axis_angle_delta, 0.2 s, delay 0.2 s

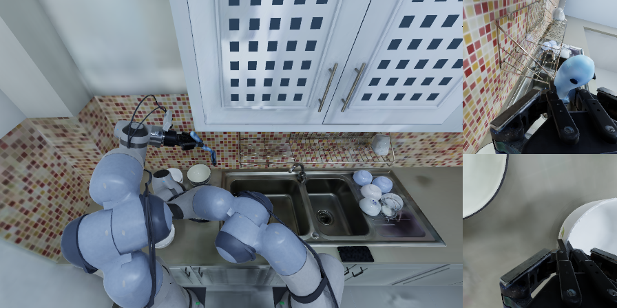R 359 372 76, -19 11 -97, -92 32 22, 6. L 568 170 453, 14 -91 -38, -95 -23 21, 24. Camera -103 11 1077, 69 1 -72, 0 -100 -2

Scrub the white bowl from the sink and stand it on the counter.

right position: -0.2 1.0 -1.8; rotation: -0.50 0.61 -0.62 1.5; gripper: 0.0
left position: 0.1 0.1 0.0; rotation: 0.88 -0.13 0.46 0.4; gripper: 0.0
